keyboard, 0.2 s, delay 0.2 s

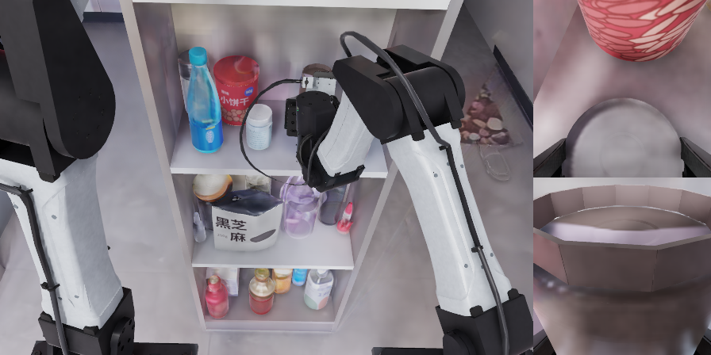R 112 573 697, 11 18 98, 99 -1 -11, 67. L -111 269 614, -17 72 67, 97 0 24, 67. Camera 283, 2 76 65, 100 -2 0

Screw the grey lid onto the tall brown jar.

R> a2 r23 s6 q3 x16 L> d1 r16 s8 x18
